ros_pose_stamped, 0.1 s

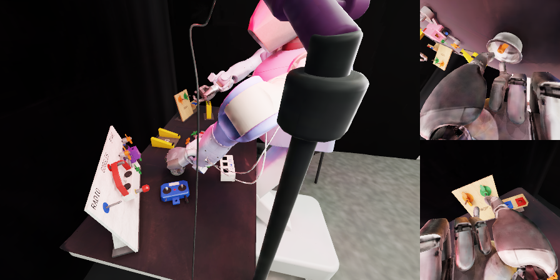R 509 -346 173, 98 -18 -4, -15 -90 41, 26, tips -51 -71 199, -47 -104 198, -28 -75 101, -8 -76 93, 11 -84 84. L 486 203 41, 25 -45 -86, 88 48 0, 21, tips -46 80 194, -45 109 192, -28 79 96, -7 80 91, 13 87 82. Camera 236 816 597, 12 -82 -55, -99 -15 0
right_pose: {position: {x: 0.5092, y: -0.3460, z: 0.1727}, orientation: {x: 0.717, y: 0.086, z: 0.661, w: 0.205}}
right_gripper: {position: 0.0259}
right_thumb: {thumb_x: -0.0509, thumb_y: -0.0710, thumb_z: 0.1986}
right_index: {index_x: -0.0469, index_y: -0.1043, index_z: 0.1982}
right_middle: {middle_x: -0.0282, middle_y: -0.0745, middle_z: 0.1009}
right_ring: {ring_x: -0.0084, ring_y: -0.0760, ring_z: 0.0928}
right_little: {little_x: 0.0113, little_y: -0.0839, little_z: 0.0837}
left_pose: {position: {x: 0.4855, y: 0.2027, z: 0.0408}, orientation: {x: 0.491, y: 0.830, z: -0.136, w: 0.228}}
left_gripper: {position: 0.0213}
left_thumb: {thumb_x: -0.0462, thumb_y: 0.0799, thumb_z: 0.1936}
left_index: {index_x: -0.0447, index_y: 0.1086, index_z: 0.1923}
left_middle: {middle_x: -0.0277, middle_y: 0.0788, middle_z: 0.0963}
left_ring: {ring_x: -0.0068, ring_y: 0.0802, ring_z: 0.0907}
left_little: {little_x: 0.0125, little_y: 0.0866, little_z: 0.0822}

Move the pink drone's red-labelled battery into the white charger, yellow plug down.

right_pose: {position: {x: 0.5092, y: -0.3330, z: 0.1726}, orientation: {x: 0.676, y: 0.139, z: 0.684, w: 0.236}}
right_gripper: {position: 0.0284}
right_thumb: {thumb_x: -0.0507, thumb_y: -0.0715, thumb_z: 0.1984}
right_index: {index_x: -0.0467, index_y: -0.1038, index_z: 0.1981}
left_pose: {position: {x: 0.4853, y: 0.2025, z: 0.0536}, orientation: {x: 0.490, y: 0.831, z: -0.135, w: 0.227}}
left_gripper: {position: 0.0237}
left_thumb: {thumb_x: -0.0461, thumb_y: 0.0800, thumb_z: 0.1936}
